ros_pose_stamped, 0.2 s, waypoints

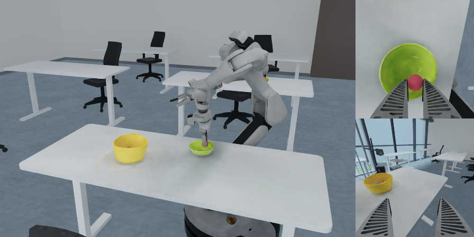R 339 -261 217, 93 -1 -37, -2 -100 -1, 119. L 271 110 69, -20 -23 -95, -48 -82 30, 37. Camera 1019 1689 859, -32 -88 -34, -94 34 0
right_pose: {position: {x: 0.3386, y: -0.2605, z: 0.2165}, orientation: {x: 0.827, y: -0.009, z: 0.562, w: 0.001}}
right_gripper: {position: 0.1191}
left_pose: {position: {x: 0.2706, y: 0.1100, z: 0.0687}, orientation: {x: 0.953, y: -0.263, z: -0.066, w: 0.138}}
left_gripper: {position: 0.0365}

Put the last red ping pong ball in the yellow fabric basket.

left_pose: {position: {x: 0.2782, y: 0.1117, z: 0.0866}, orientation: {x: 0.952, y: -0.265, z: -0.065, w: 0.137}}
left_gripper: {position: 0.0338}
